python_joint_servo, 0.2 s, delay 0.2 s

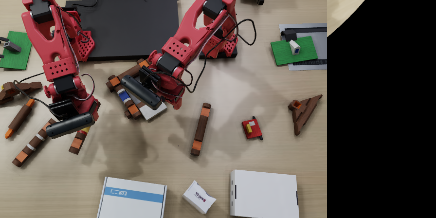R joints -18 5 17 68 50, 191 -129 44, 0 -1 -100, -43 -90 1, 20. L joints 40 14 -3 79 96, 170 54 65, 0 1 -100, -60 -80 -1, 29. Camera 408 37 641, -36 1 -93, 4 100 -1
right.servo_j([-0.308, 0.088, 0.303, 1.179, 0.865])
right.gripper.move(0.020)
left.servo_j([0.705, 0.237, -0.050, 1.384, 1.670])
left.gripper.move(0.029)

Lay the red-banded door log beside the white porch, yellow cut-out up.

right.servo_j([-0.498, 0.184, 0.134, 1.260, 0.535])
right.gripper.move(0.007)
left.servo_j([0.464, 0.157, 0.069, 1.345, 1.575])
